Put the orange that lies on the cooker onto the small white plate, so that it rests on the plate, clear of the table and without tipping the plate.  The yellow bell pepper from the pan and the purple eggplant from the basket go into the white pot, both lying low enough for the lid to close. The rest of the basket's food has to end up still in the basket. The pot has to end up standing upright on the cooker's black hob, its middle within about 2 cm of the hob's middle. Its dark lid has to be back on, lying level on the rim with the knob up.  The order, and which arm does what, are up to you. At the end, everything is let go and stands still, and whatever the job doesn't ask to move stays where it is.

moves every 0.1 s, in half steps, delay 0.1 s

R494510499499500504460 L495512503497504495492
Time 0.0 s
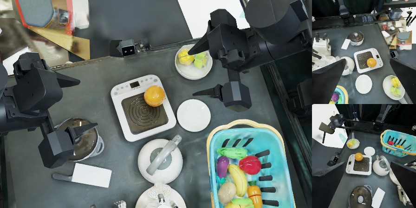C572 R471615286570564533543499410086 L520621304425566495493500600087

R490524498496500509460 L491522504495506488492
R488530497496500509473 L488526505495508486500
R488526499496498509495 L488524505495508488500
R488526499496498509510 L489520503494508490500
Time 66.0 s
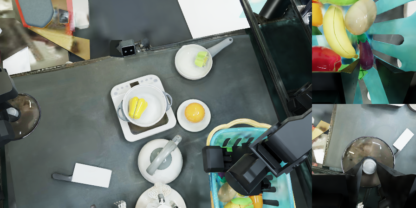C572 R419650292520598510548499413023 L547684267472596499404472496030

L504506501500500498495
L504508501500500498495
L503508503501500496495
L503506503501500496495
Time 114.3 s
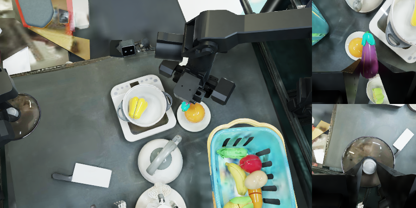C572 R419650292520598510548499413023 L527671311499598481414509551027

L473488493500510498500
L473490491499508496500
L477492492500506498500
L479492493500508498500
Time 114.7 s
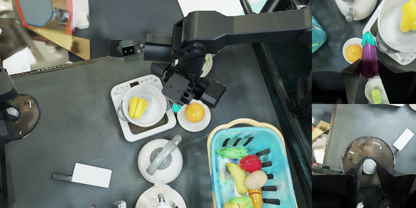C572 R419650292520598510548499413023 L521669309500598481418511556027

L475490492500510498500
L473490493500510498500
L473492493499508498500
L475490492499508496500
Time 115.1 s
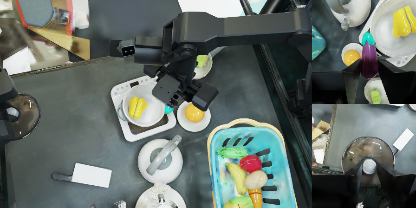C572 R419650292520598510548499413023 L516667308500598481422512561027

L473490491500510498500
L473490491500510498500
L479492493500508498500
L477494494500508498500
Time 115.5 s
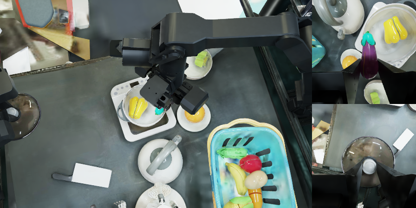C572 R419650292520598510548499413023 L511666306500598481425513565027

L475498494500510498500
L471500491499510498500
L471500491499510496500
L473500493501510496500
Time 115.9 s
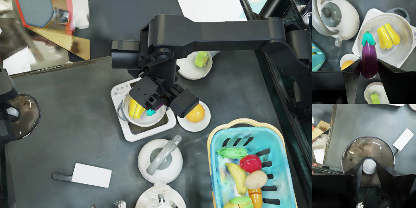C572 R419650292520598510548499413023 L505665305501598482430514570027

L477500494500510498500
L486500497
L494508499
L498516500
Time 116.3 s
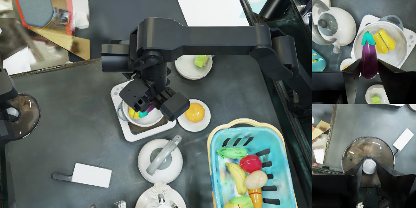C572 R419650292520598510548499413023 L501665304502598482434515574027

L498520500
L498518500
L500516500
L500514500
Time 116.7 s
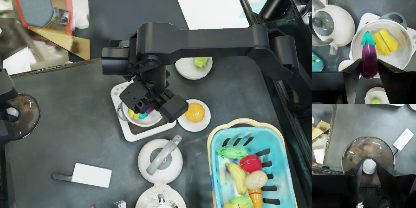C572 R419650292520598510548499413023 L501669304502598482434515574027

L500512500
L500508500
L500508500
L500508500
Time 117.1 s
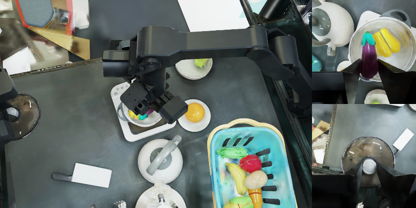C572 R419650292520598510548499413023 L501671304502598482434515574027

L500510500
L500510500
L500508500
L500508500
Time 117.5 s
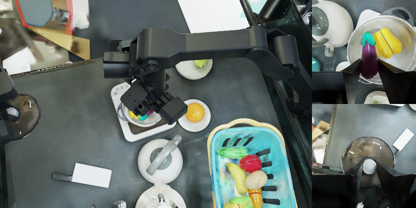C572 R419650292520598510548499413023 L501673304502598482434515574027

L500508500
L500506500
L500506500
L500508500
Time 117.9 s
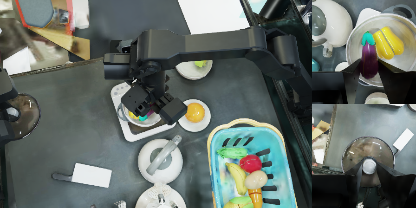C572 R419650292520598510548499413023 L501674304502598482434515574027

L500510500
L500508500
hold
hold
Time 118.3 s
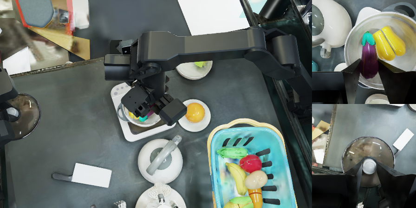C572 R419650292520598510548499413023 L501676304502598482434515574027

hold
hold
R510502501500502500500 L500500500500500500514
R522504501500504500500 L500500500500500500512
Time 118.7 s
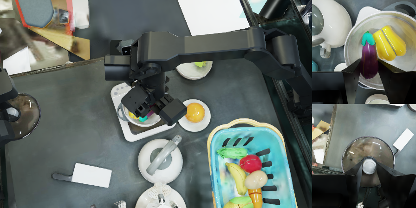C572 R419650292520598510548499413023 L501676304502598482434515574027

R530504503500506500500 L500500502500502500506
R530502503500506500500
R524500502
R522502501500504500500 L500494500
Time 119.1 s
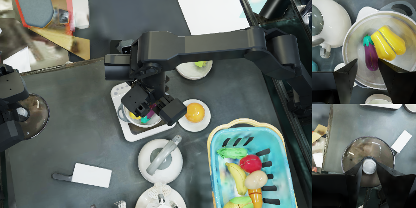C572 R425650292520598509545499410023 L501676304502598482435515574039

R526504502 L500488500
R530504503 L502484500
R530502503500502498500 L502486500
R530502503500504500500 L502484500
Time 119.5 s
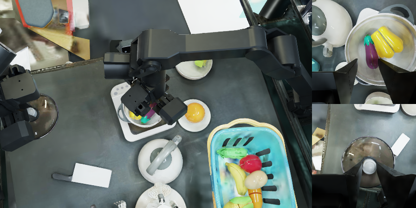C572 R429651292520598508543499410023 L501674304502598482435515574039

R531504502 L500484500
R531504502502504500500 L502484500
R526502502 L500486500
R526502504 L508484502
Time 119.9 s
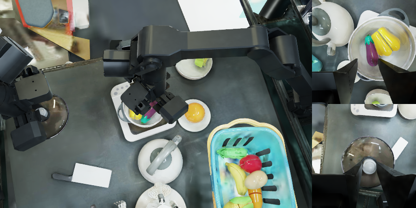C572 R436652293520598508541499409023 L501671304502598482435515574039

R528502503 L514482501
R531502502 L516484502
R531502502500502500500 L516482500
R530504503 L518482501
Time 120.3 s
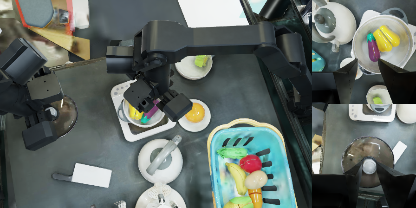C572 R441653293520598508540499408023 L504667304502598482435515574039

R530504503 L516482500
R531504502 L518484502
R526502502 L514484501
R526502502 L518486502
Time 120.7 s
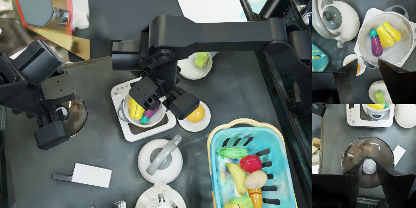C572 R447654293520598508539499408023 L507664304502598482435515574039

R530502503 L524488502
R531502502 L529490501
R531502502500498498500 L529490501
R531502502 L527490501
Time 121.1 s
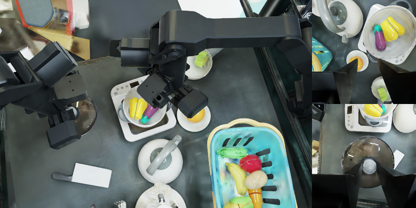C572 R452654294519598508539499408023 L511662305502598482435515574039

R530504503 L529490501500502498500
R530504503 L527490501
R526502502500498500500 L525492500
R526502502 L524490502
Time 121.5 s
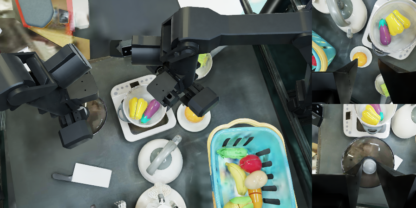C572 R458656294520598508540499408023 L517659305502598482435515575039

R528502503500496498500 L526490502
R530502503 L527490501
R532502502 L527490501500502500500
R531502502500498500500 L527490501
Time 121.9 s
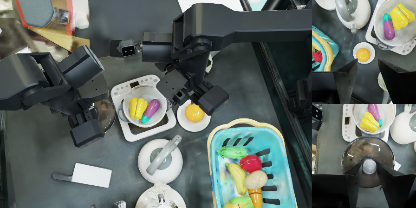C572 R464656295520598509542499409023 L522657305502598482435515575039

R530504503500496500500 L529490501
R530504503 L529490501
R526502502500496498500 L524492502
R524502502 L524492502500502500500
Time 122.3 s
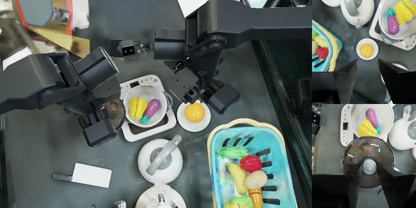C572 R470657295520598509544499410023 L528655305502598482436515575039

R524502502 L526490502
R524502502500498500500 L529488501
R524500502500496500500 L529490501500502500500
R522500501 L527490501
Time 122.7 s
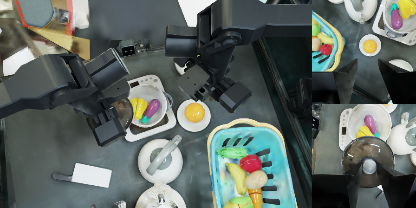C572 R475658296520598509545499411023 L533653305502598482436515576039

R520502503500496498500 L525490500
R518502502 L522492501
R518502501 L520494501
R514500501 L516494502
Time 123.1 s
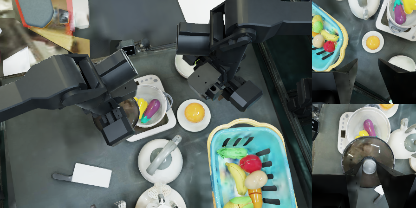C572 R478658296520597510547499412023 L538651305501598482437515576039

R508500500 L514494501500502500500
L514494501
L515496500
L515496500
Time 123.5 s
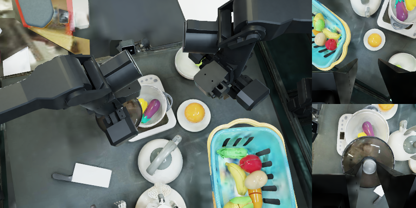C572 R480659296520598510547499412023 L541650306501598482437515576039

L512496501
L510494501
L508496500
L508496502
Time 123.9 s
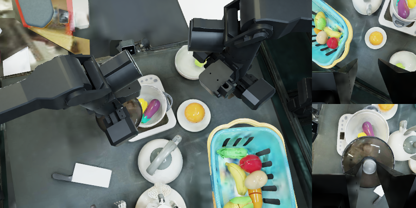C572 R480659296520597510547499412023 L543649306501598482437515577039

L510498502500502500500
L510498501
L509496498
L508498500
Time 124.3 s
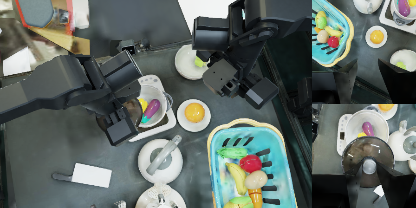C572 R480659296520597510547499412023 L545648306501598482438515577039

L508498500
L508498500
L508496500500502500500
L508496500
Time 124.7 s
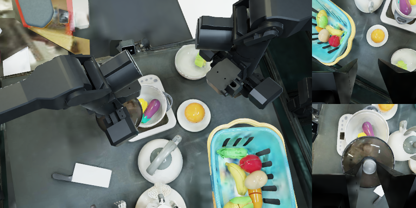C572 R480659296520597510547499412023 L546648306501598482438515577039

L506498501
hold
hold
hold
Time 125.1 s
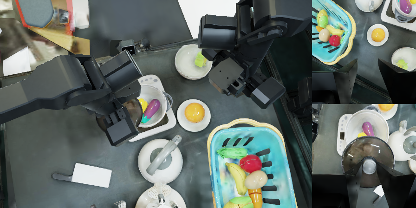C572 R480659296520597510547499412023 L547647306500598482438514577039

hold
R511500507
R519500513
R525502515
R520502509
R520502509
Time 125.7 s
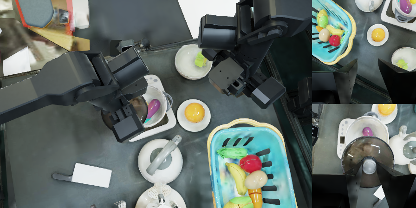C572 R483659298520597510547499412023 L547647306500598482438514577039

R522500512
R525502515
R525502515
R522502512
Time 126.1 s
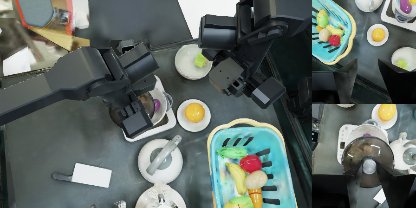C572 R488659301520597510547499412023 L547647306500598482438514577039

R520504509
R518506511
R516504510
R515504508
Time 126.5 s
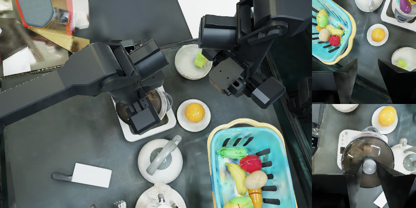C572 R492660303520597510547499412023 L547647306500598482438514577039

R515502506
R513504507
R511504507
R505506503
